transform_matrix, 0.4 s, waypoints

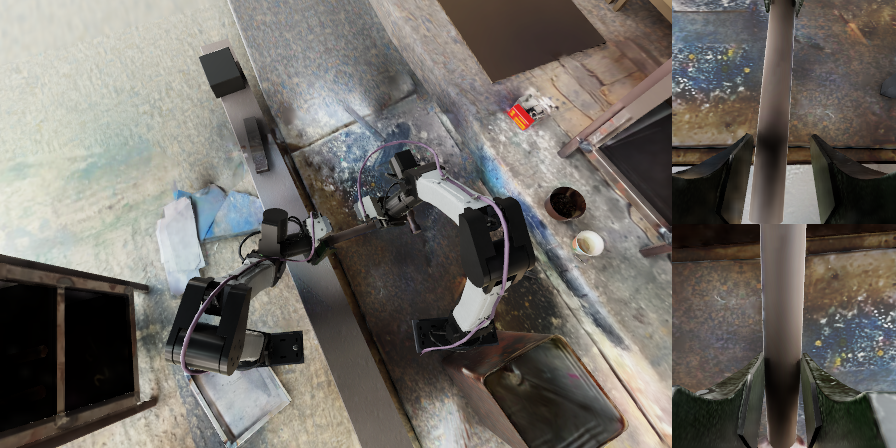R 314 -98 397, -15 56 -82, 97 26 0, 28. L 267 53 419, 26 -86 -43, -94 -32 7, 48. Camera 40 44 1271, 31 -1 -95, -9 -100 -1
right matrix: -0.211 0.965 -0.155 0.314 0.789 0.262 0.556 -0.098 0.577 -0.004 -0.817 0.397; gripper: 0.028
left matrix: 0.202 -0.945 0.257 0.267 -0.390 -0.319 -0.864 0.053 0.898 0.074 -0.433 0.419; gripper: 0.048

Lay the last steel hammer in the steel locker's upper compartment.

right gripper: 0.000
left matrix: 0.109 -0.964 0.243 0.276 -0.350 -0.266 -0.898 0.042 0.930 0.013 -0.366 0.443
